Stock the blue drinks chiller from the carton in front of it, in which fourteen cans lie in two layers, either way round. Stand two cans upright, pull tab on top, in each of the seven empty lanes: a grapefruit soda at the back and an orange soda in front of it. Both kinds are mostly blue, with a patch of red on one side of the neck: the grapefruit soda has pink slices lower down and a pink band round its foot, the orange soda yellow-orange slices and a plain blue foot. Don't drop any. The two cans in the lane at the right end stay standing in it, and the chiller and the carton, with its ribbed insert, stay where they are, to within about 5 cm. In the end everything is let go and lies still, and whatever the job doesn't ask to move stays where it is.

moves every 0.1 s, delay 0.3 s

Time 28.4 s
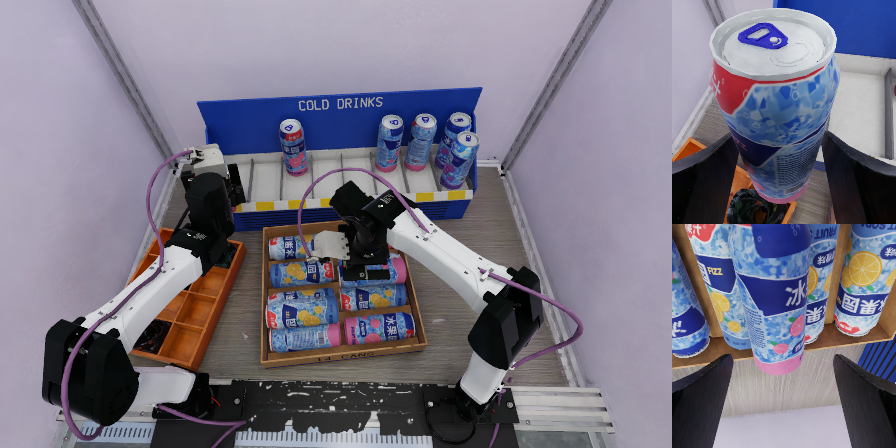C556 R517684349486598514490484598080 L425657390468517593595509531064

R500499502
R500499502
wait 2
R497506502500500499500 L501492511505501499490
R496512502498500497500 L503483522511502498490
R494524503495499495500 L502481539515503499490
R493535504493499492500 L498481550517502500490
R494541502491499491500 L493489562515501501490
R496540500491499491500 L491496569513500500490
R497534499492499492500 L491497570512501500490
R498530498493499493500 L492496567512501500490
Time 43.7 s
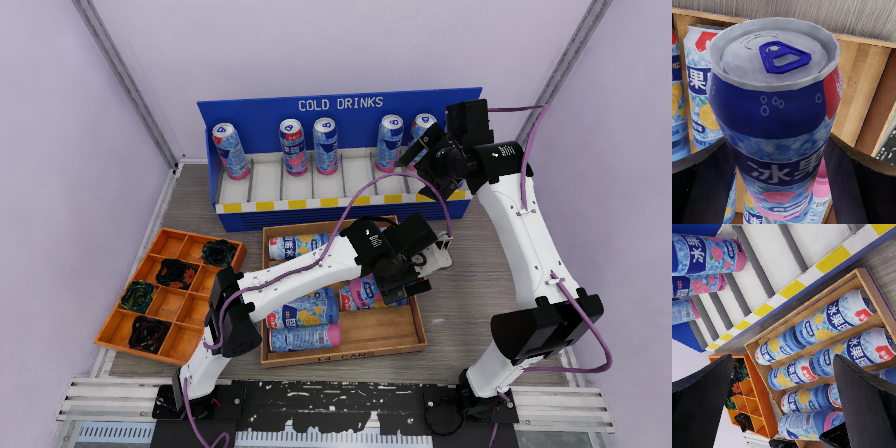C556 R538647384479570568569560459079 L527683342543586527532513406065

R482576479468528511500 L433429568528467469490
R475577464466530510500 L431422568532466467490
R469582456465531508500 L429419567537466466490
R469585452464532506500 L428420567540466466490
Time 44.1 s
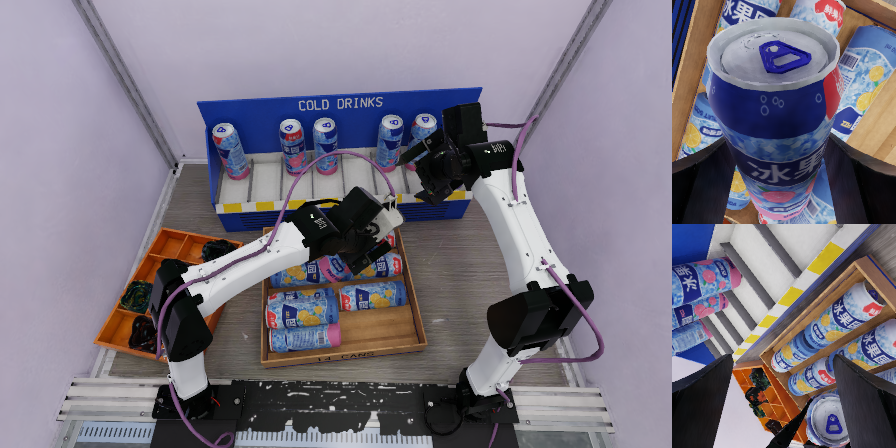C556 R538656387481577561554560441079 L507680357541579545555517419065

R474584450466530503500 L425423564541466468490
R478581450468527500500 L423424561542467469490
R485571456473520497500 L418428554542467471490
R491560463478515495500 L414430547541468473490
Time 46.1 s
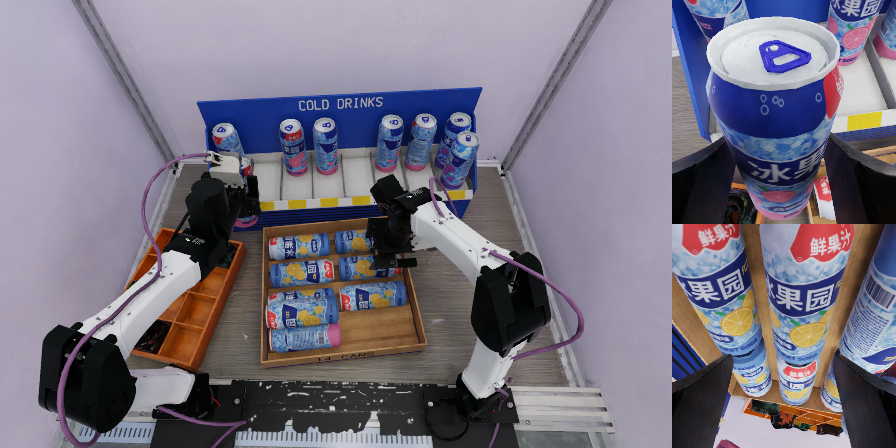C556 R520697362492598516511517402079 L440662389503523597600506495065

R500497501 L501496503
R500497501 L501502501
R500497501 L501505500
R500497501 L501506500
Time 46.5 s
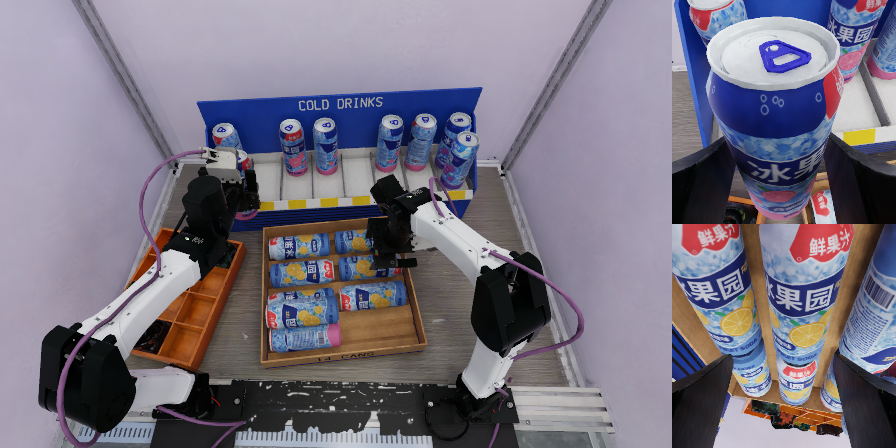C556 R520697362492598516511517402079 L440657391503516599600504496065

R500497501 L501506500
R500498501 L501505500
R500497501 L501505500
R499497501 L501505500
R499498500 L501505500
R499498500 L501505500
R500498501 L501504500
L500504500
L500503499
L500502499
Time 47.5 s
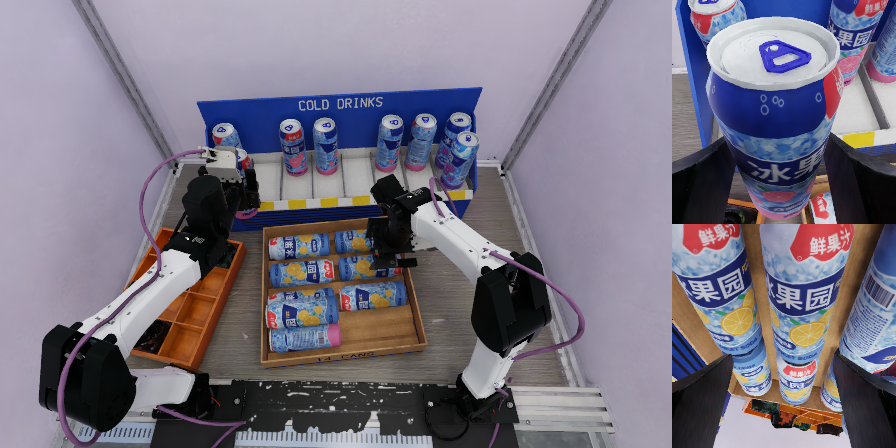C556 R520697362492598516511517402079 L440657391503516599600505496065

L500502499
R500509500497500499500 L503490510506502499490
R500518500495500497500 L506478521513503497490
R501530500492500496500 L507476538518503497490
R502542500488501494500 L507472551521503496490
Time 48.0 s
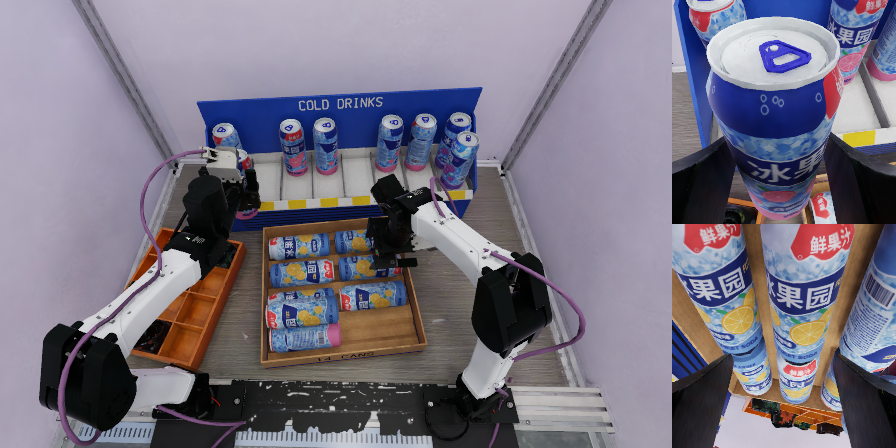C556 R520696362492598516511517402079 L440658391503517599600505496065

R503548499487501493500 L505479565520502497490
R503546498487500493500 L501487574518501498490
R503539498490500495500 L498489575516500499490
R503535498491500495500 L498489571515501499490
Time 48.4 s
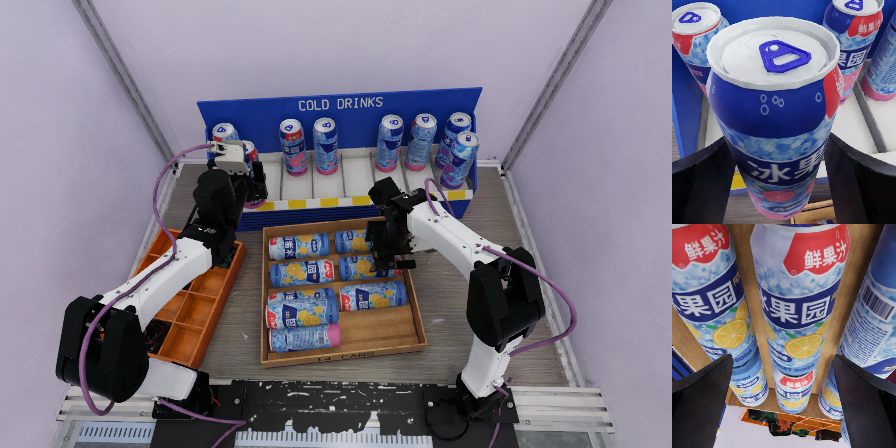C556 R520705361495600509511509401079 L444658404505509599600502494065

R502529498493500496491 L499486558515501499490
R502526497494500497491 L499481548516501499490
R502521499495500497494 L498499527512501500490
R502518499496500498500 L496518512507502501490
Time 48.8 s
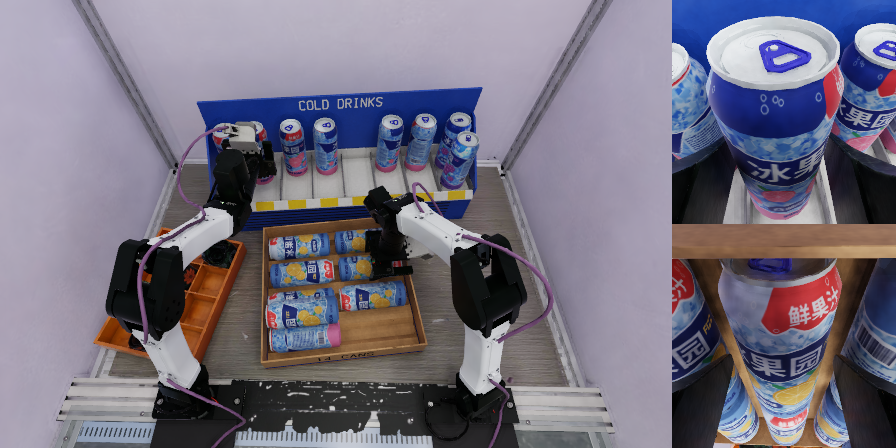C556 R520713360499600501512501401078 L445664426504503600600501496065

R502517498496500498460 L495526501503501502490
R502515499496500498460 L494528497501501502490
R502514497496500498460 L493537494495501503490
R502514497496500498460 L493544493491501504490
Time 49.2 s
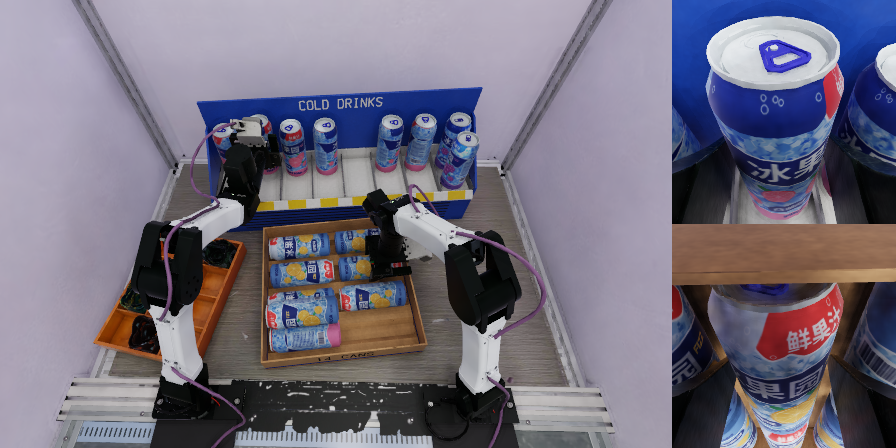C556 R520715360500600499511499401067 L446668436504498600600500496065

R498488507505499502460 L493558490485501505515
R493463517513497506490 L492573488480501506515
R489450524523489505490 L494561483483501505515
R486438530531481503490 L497552477485500505500
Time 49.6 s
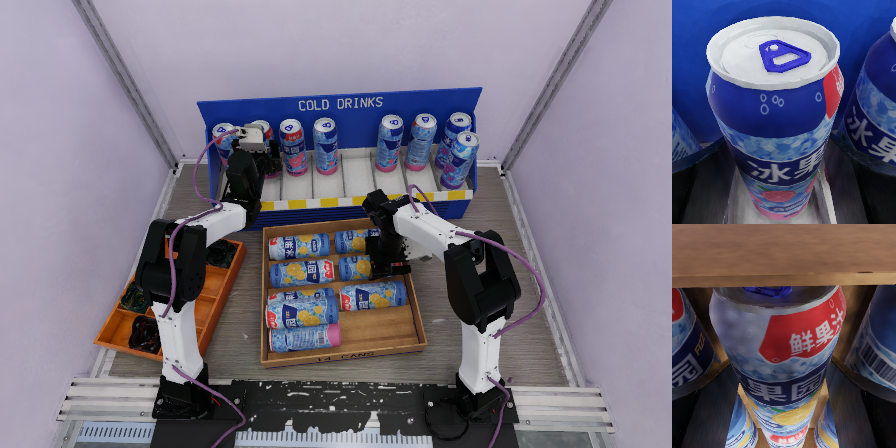C556 R520716360500600499511499401065 L446672436504497600600501496065

R486432533538473500490 L498551463483501507500
R486435532541467496490 L500544451482503509500
R493436533543464493490 L503541442478507513500
R501437536544463490490 L510542438473512517500
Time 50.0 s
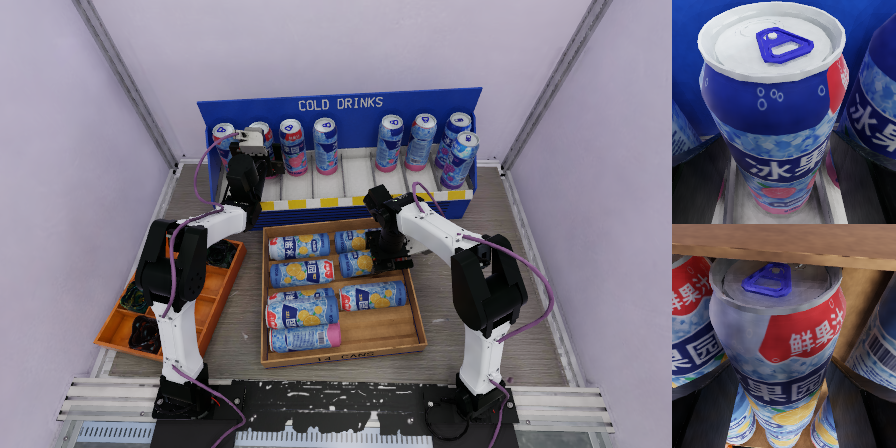C556 R521709363501599511520510403065 L446675434504499600600501496079

R514433542545464487490 L515549437467516522500
R521427549548466486490 L518562434461519526500
R530423555549469483490 L520568431458521528500
R539421558551472480490 L520568428456523530500
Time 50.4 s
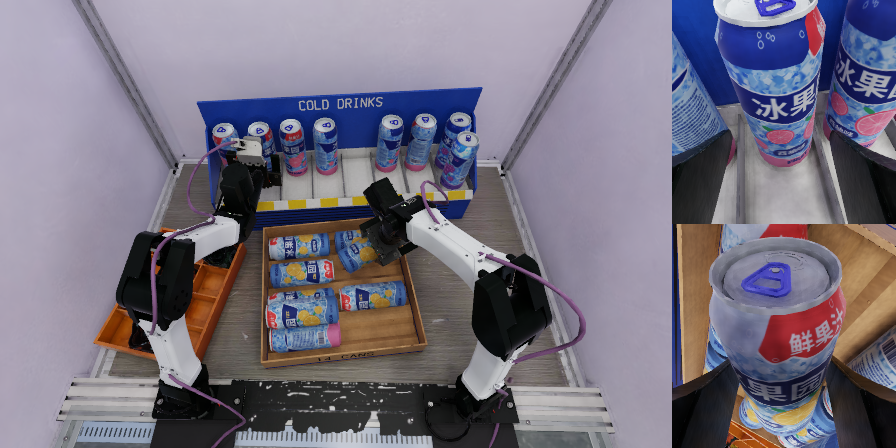C556 R521697368498591542558535426065 L446671421509505599599509491079

R541418560551474476490 L520569425455524531500
R540415559552474474490 L520566424455525532500
R537410557553475472490 L520564421455527533500
R535405555555475471490 L518565416454529534500
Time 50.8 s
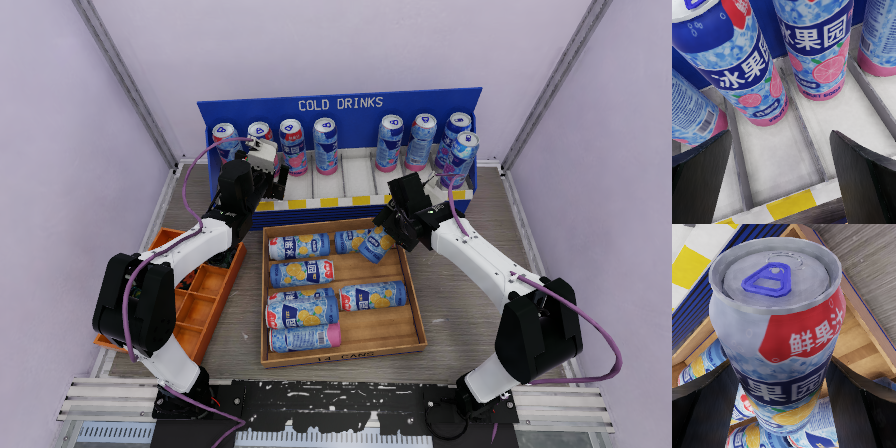C556 R534687377496575566582540460065 L454673408522528593592526471079

R536406549553477472490 L515567411453530535500
R537406544552479473490 L511567407452531536500
R533413539546485478490 L509565405452531537500
R529420534540490483490 L507566404451532538500
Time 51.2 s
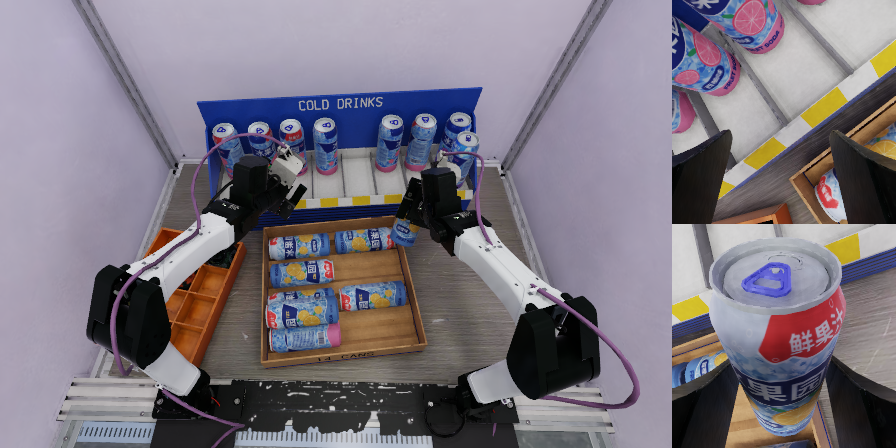C556 R547680385497559581596523487065 L462676397530552580577537447079

R513424528535493490490 L507569407452531538500
R502428522531494496490 L506566409453530537500
R493432518528494500490 L503558421460526532500
R491435516526495502490 L500549432466521527500
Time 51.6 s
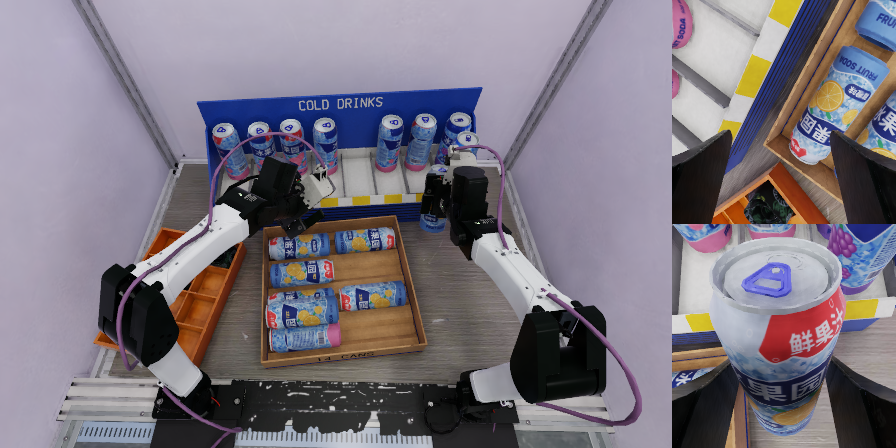C556 R562674393499543590600500501065 L474682379531579553544538418079

R493436515525496502490 L488539445472514521500
R494436515525497503490 L480533455477508517500
R495438515525497503490 L474529460479504515500
R496441514524498503490 L474528463481503514500
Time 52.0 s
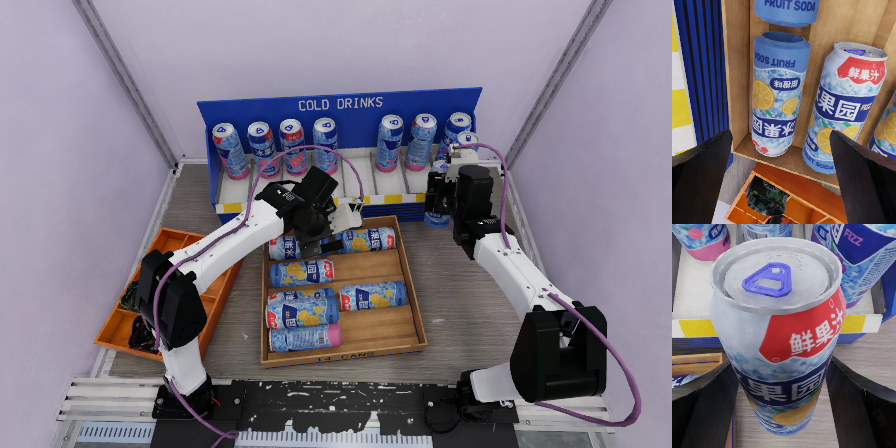C556 R562673393496541591600498505065 L484689368524592532519528406079

R497449514521499503490 L475528464481503513500
R498461513516500502490 L476527465482503513500
R499473512512501502490 L477526467482502512500
R499480510509501501490 L479524469484502511500
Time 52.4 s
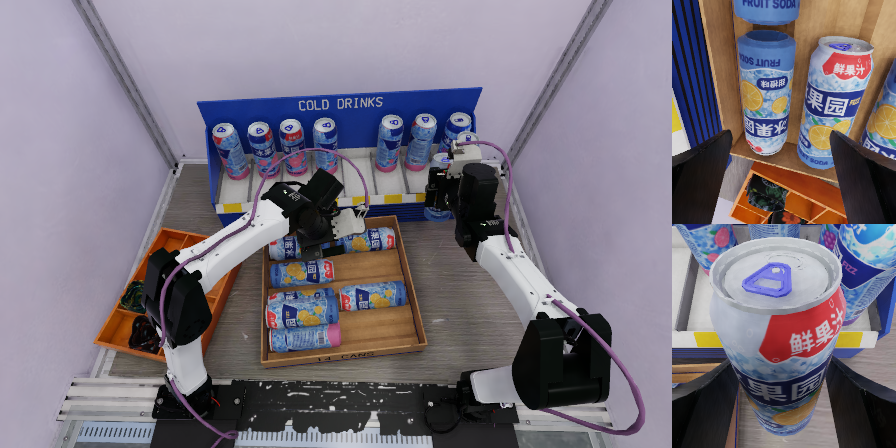C556 R561666394494532594600498507065 L483690367523593530517526405079

R500483509508501501490 L481518473487501509500
R500486507506501501490 L484511479490501507500
R500491506504501501490 L489504486494500505500
R500496504 L493500492497500503500
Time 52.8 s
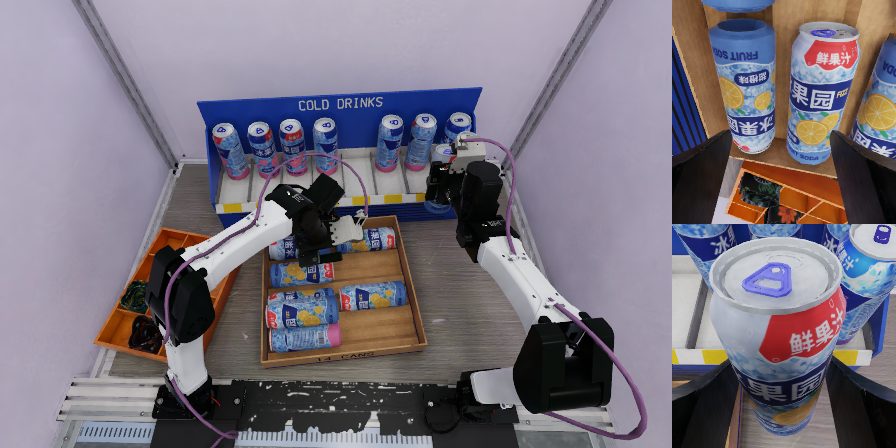C556 R561661396493525597600499507065 L480695363518596521513519403079

R500499503 L496499496
R500500502 L498499499
R500502502
R500503501
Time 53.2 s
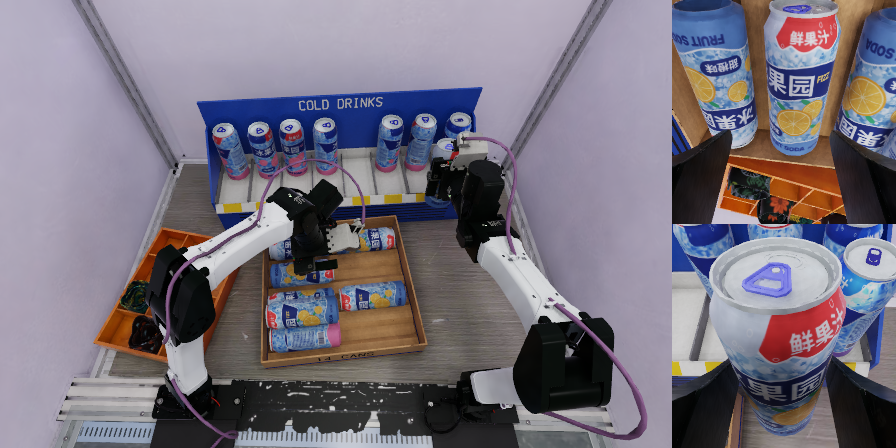C556 R561658397493520598600499507065 L477697358513598515512513402079

R500505501 L501499502
R500505500 L501499501
R500504500 L501499502
R500502499 L501498502
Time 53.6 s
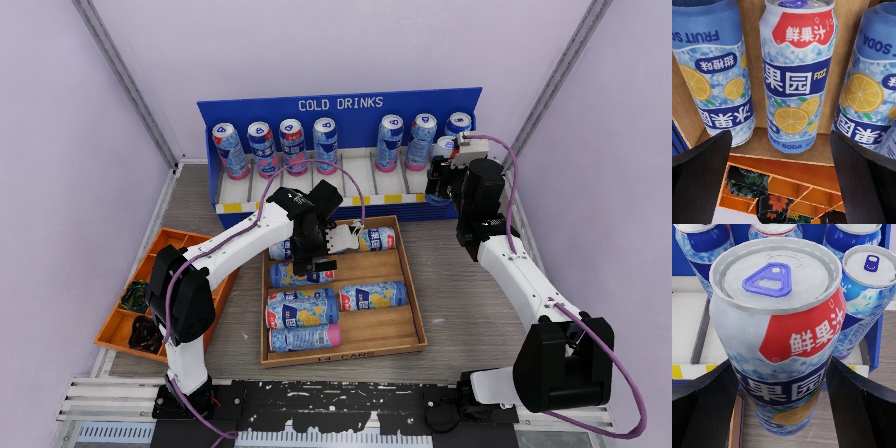C556 R560657397493519598600499507065 L477697358512598514512512401079

L501499502
L501499502
L500499502
R498491508506500501490 L501507502499500501500
R496480517514499502490 L502515502497500503500
R494479529518499502490 L503526503495500505500
R492478538521498503490 L505535505493500506500
R491488546518498502490 L504536504493500506500
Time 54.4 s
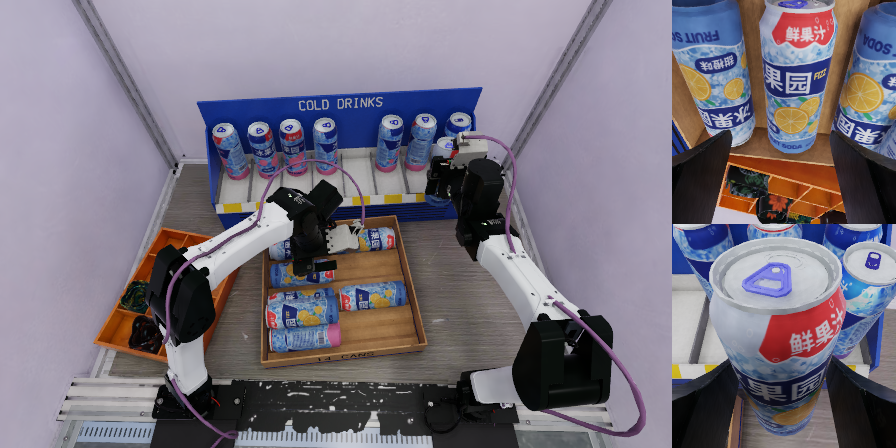C556 R560657398493519598600499507065 L477697358512598514512512401079

R490495550516498502490 L504532503494500505500
R491500544513498502490 L503526502495500504500
R492502536512498502490 L503523503496500504500
R494517518507498501490 L501522500496500504492
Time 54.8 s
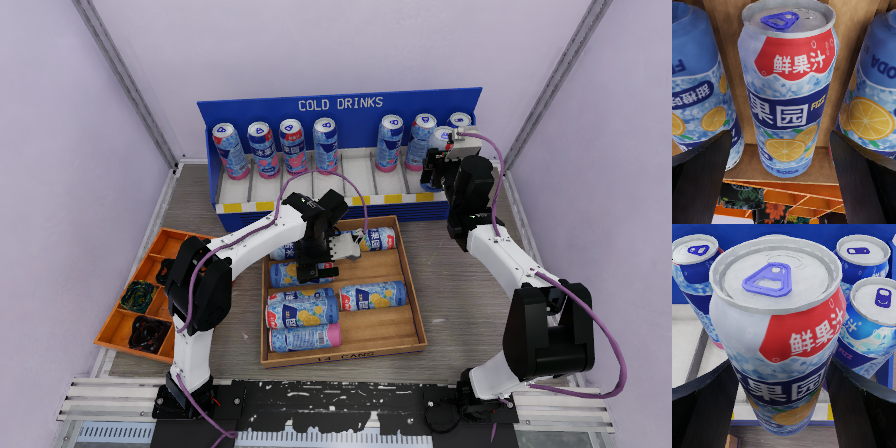C556 R559658410493507600600499507065 L476709357504600504511504401079

R496530506503498500490 L500520498495500504492
R497530498501498500490 L500513498497500503493
R498533494499498500490 L501509499
R499545490493499499490 L502504500499500501460
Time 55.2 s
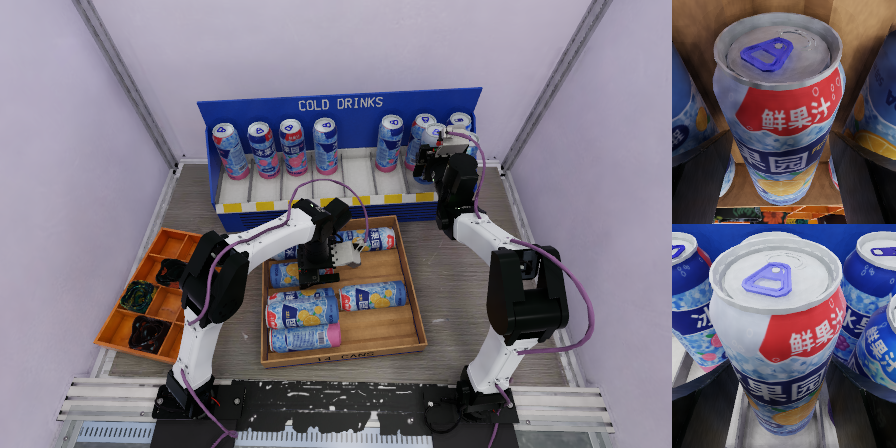C556 R558666421493503600600499507065 L476717356499600498511498401075

R499554488488499498490 L502503501499500501460
R499561485484499498516 L501503501499500501460
R499572483479498497516 L501503501499500501460
R500562477481498498515 L505481507505499496460
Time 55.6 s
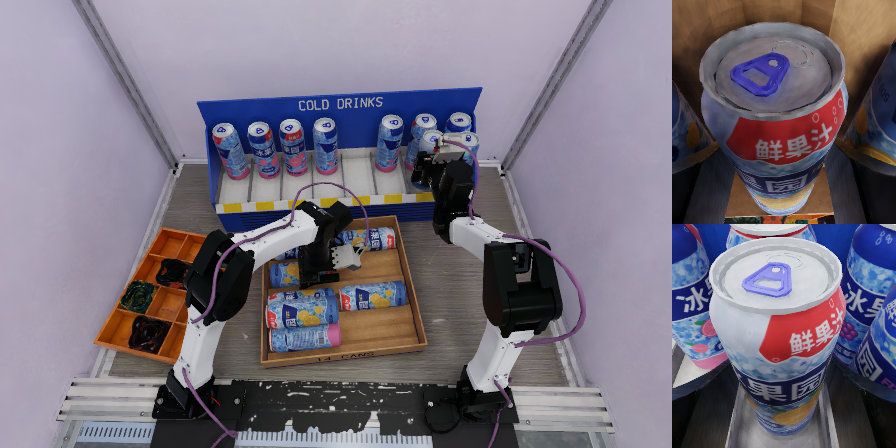C556 R558672422493503600600499507065 L475719356497600496510497401064

R501557471481498498500 L508459513511498492490
R505558456479501500500 L511447522518491486490
R509553443478503502500 L513436531524484480490
R503552439473507509500 L515419540530477472490
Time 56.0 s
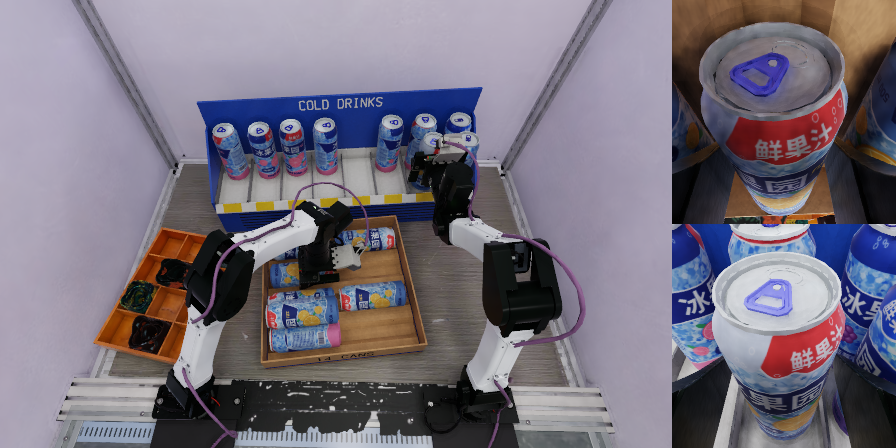C556 R558672422493501600600499507079 L475719356497600496510497401064

R497557442468509514500 L514412544532473467490
R489565450461512520500 L507409547533470464490
R486576453455514524500 L503408550534469461490
R484580454451517527500 L494409551535469459490
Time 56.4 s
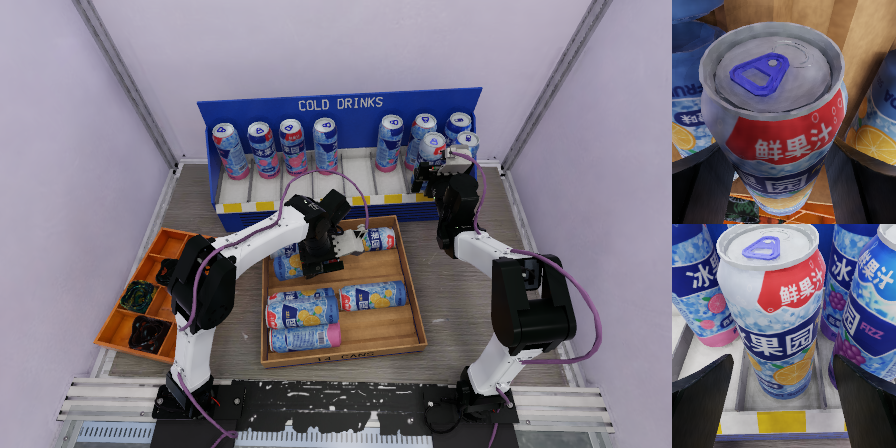C556 R559670412496503600600506504079 L480707361512598513521511403064

R483570455452519528500 L487406553537469458490
R480562454453521529500 L473405553539468457490
R480560451453522530500 L463403554542468457490
R479566446449524529500 L453403551544468457490
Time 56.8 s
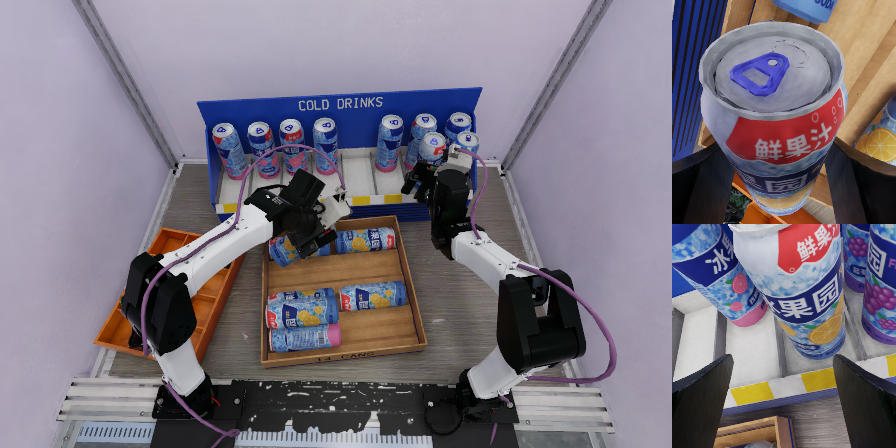C556 R551673405501523597595532492079 L478690370530586541551522417064

R479574442446525527500 L448401549545468458490
R478583439442525525500 L446405543545470461490
R477591435438526523500 L444407538545472464490
R477590432437527522500 L450419531540477471490
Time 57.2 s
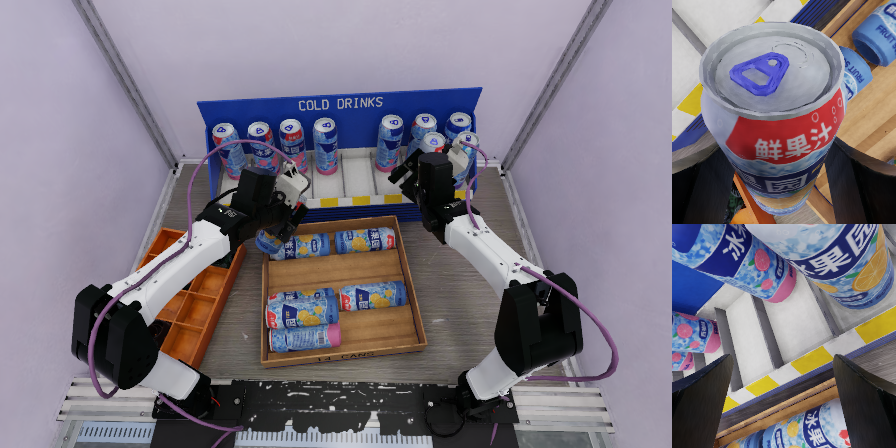C556 R540670402502543590575559470079 L463679379533565568580519444064

R476583430437527522500 L457429527534481478490
R476576433440526519500 L475432523530488484490
R477571437442525516500 L489432520528493488490
R483566445449519510500 L497432517527496491490
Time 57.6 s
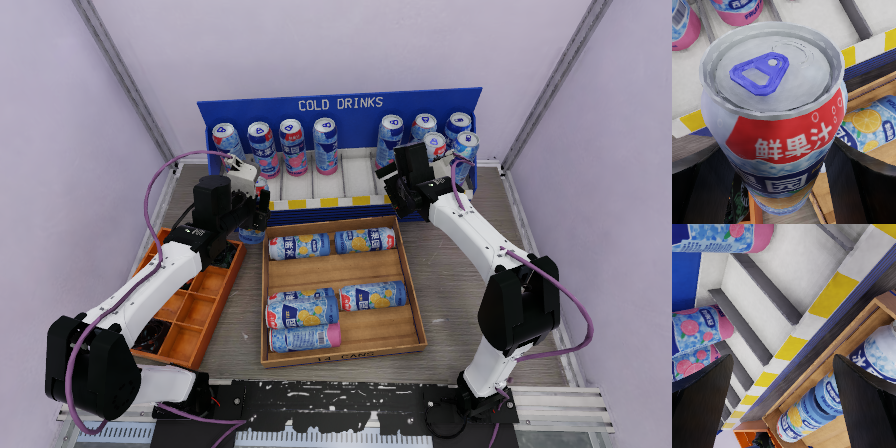C556 R528677398499570571545564438079 L445674385522545586596507472064

R489562450455514505500 L498432516526497492490
R500556450462509500500 L497434515526498493490
R508549451468505496500 L498435514525498493490
R513545451472502494500 L498437514524498494490
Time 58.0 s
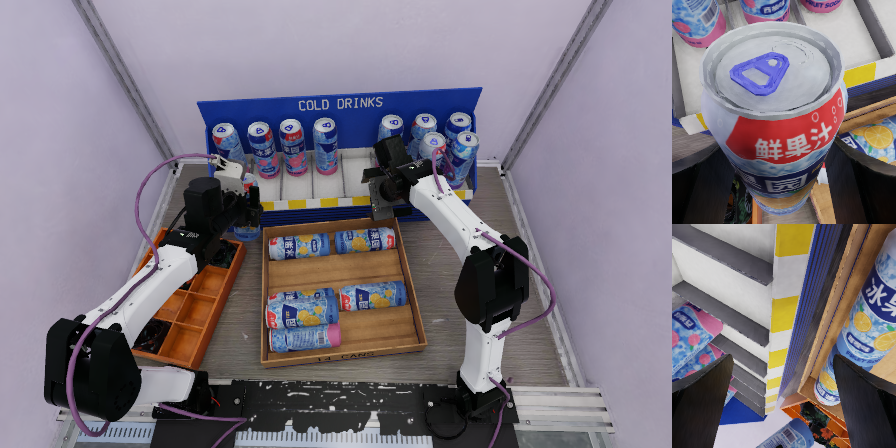C556 R516685396489587548514549414079 L441674387519541589598502478064

R514543453474500492500 L498444513522498495490
R514542454475499492500 L499456513518499496490
R514542455475499491500 L500468513514499497490
R514541457476499491500 L501477511510500498490
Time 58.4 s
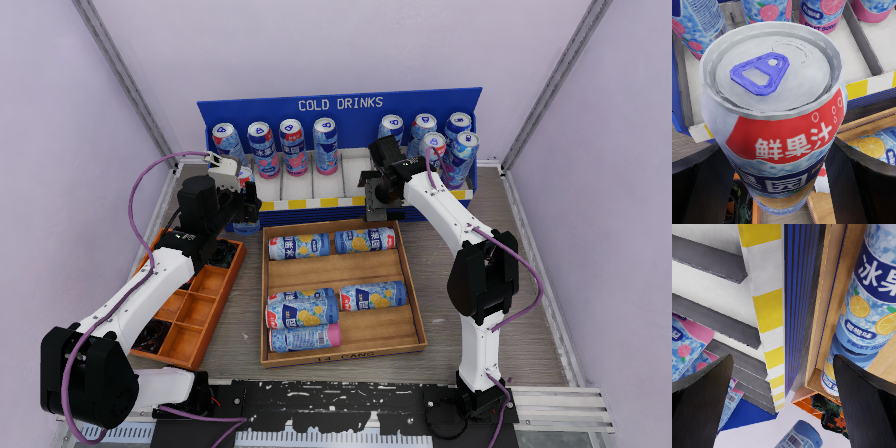C556 R514686395487590543508544410079 L441667387519533592598501479064

R514538460478499492500 L501481509508500499490
R514530465482499493500 L502485507506500499490
R513519471486500494500 L501489506505500499490
R511510479490500495500 L501493505
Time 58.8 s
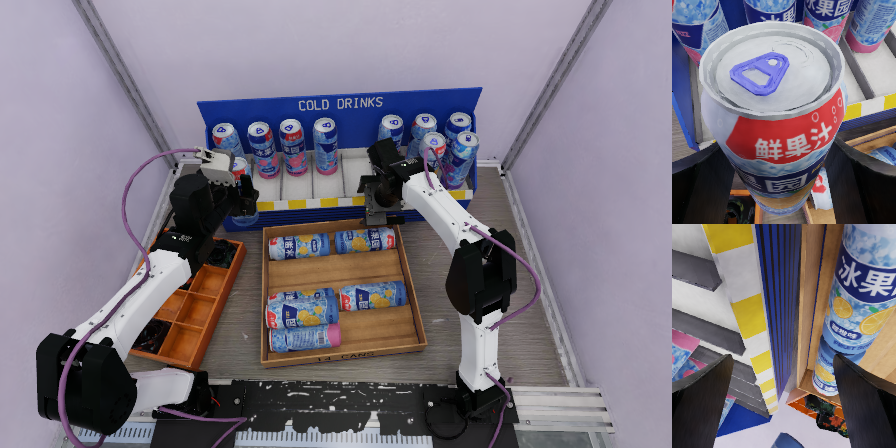C556 R514692391488593534509535407079 L440660389519524595598500480064

R508504485493500496500 L501496503
R506502489495500497500 L501499502
R504500494497500498500 L501502501
R502499498 L500503501
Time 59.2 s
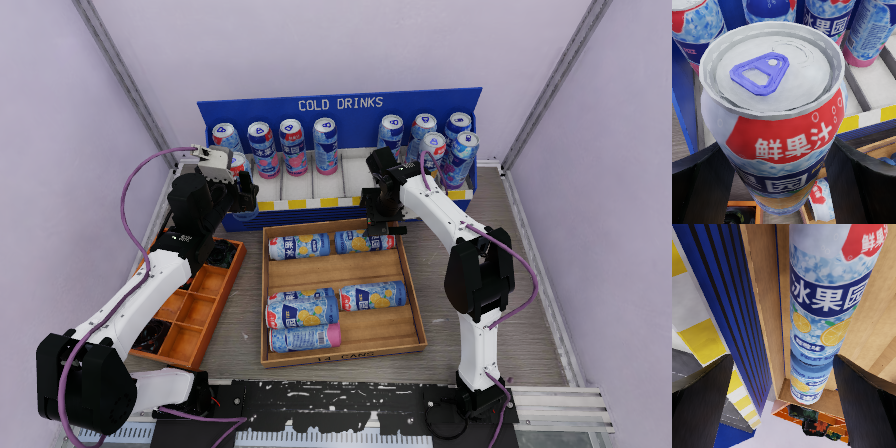C556 R516696385491596525510526404079 L441657390519519596598500480064

R501498501 L501503500
R500497503 L500502500
R499497504
R499497504
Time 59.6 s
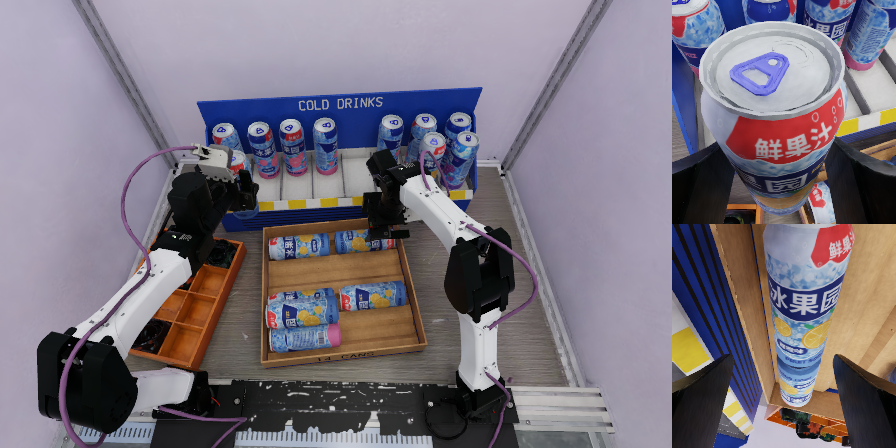C556 R518697382494598520511521403079 L441657391519519596598500480064

R499497504
R499497504
R499497504
R499497504
R500498503
R500500502
hold
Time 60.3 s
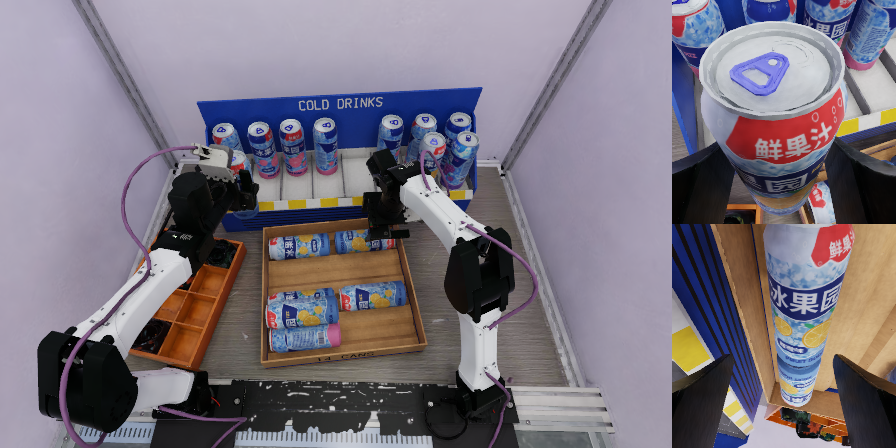C556 R518697382493598521511521403079 L441657391519519596598500480064

hold
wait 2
R500508501499500499500 L501491510505499500490
R500515500497500498500 L502482520512499499490
R500527500495500497500 L504482534515499498490
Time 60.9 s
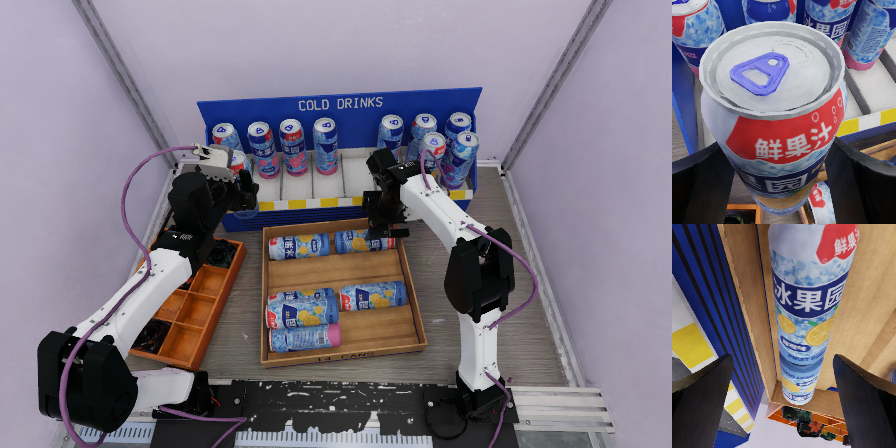C556 R517696383493597521511522403079 L441657391519519596598500480064

R499535499493500496500 L506481544517498498490
R500536498492500496500 L507488553516498498490
R500535496492500496500 L508492557514498498490
R501530495493500497491 L508497549513499498490
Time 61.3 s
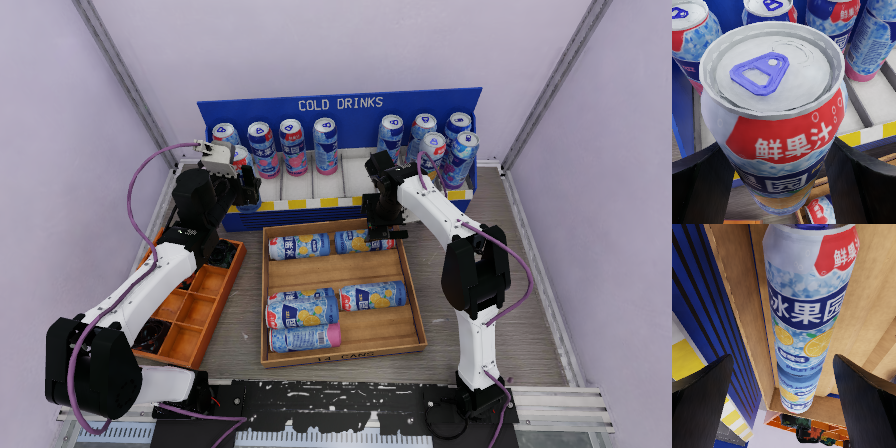C556 R517701383495598518511519402079 L442657397519514597598500481064

R501525496494500497491 L507501539512500498490
R501521495495500498494 L503517519507500499490
R501521496495500498500 L501531506503500500490
R501515496496500498500 L499531498501500500490
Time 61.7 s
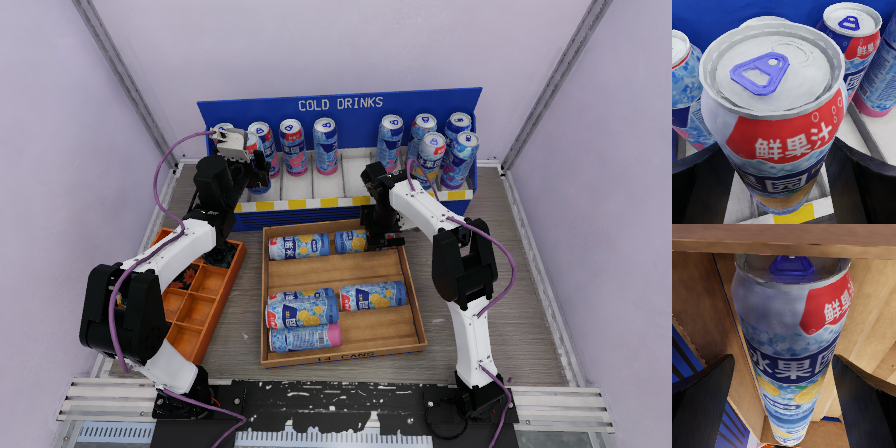C556 R518713382499600508512508401071 L445663415518508598598500482064

R502510496497500498500 L499533494500500501490
R501505496498500499460 L498542491494500502490
R501505496498500499460 L498548489489500503490
R501505498498500499460 L497554486485500503516
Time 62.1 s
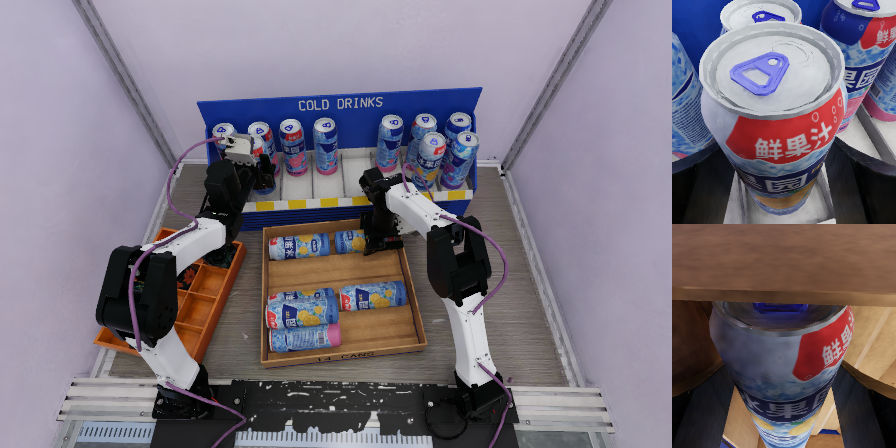C556 R518718382500600505512505401071 L446671417518507598598500482064

R501505498498500499460 L497568482481500504516
R497477506506498503460 L496559478482500504515
R492449513514496507490 L495553472483500504500
R495438513520487504490 L493552460482500503500
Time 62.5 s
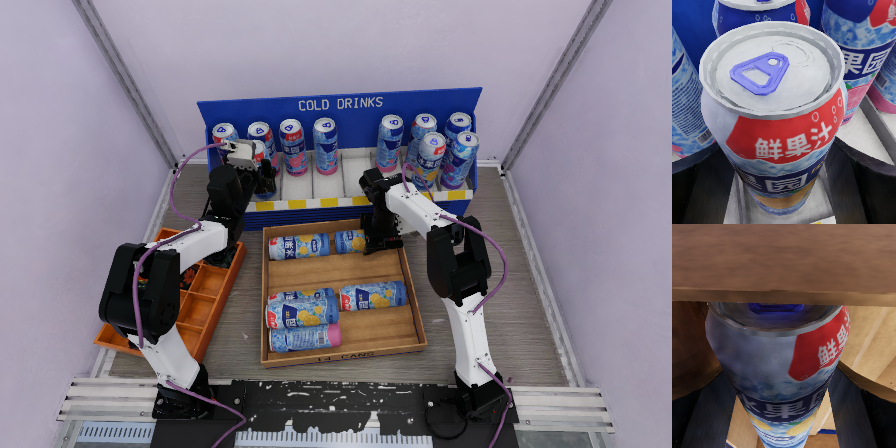C556 R518718381500600505512504401065 L446672418518507598598500482071

R497428513525479501490 L492544449483500502500
R494412515534470500490 L489540443480498499500
R490402515539465499490 L487542443476497496500
R484404513541461497490 L483540450471496492500
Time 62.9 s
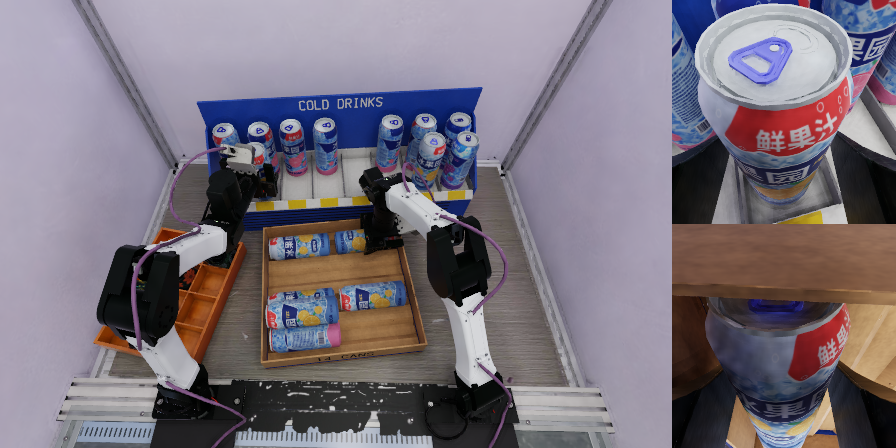C556 R518716382501600507516507402065 L445674414518508598598500482079

R479408514543460496490 L480543454466495490500
R474417516544459494490 L474540454462493486500
R471422517544460493490 L473531452461492484500
R468423520546460492490 L473519449463491481500
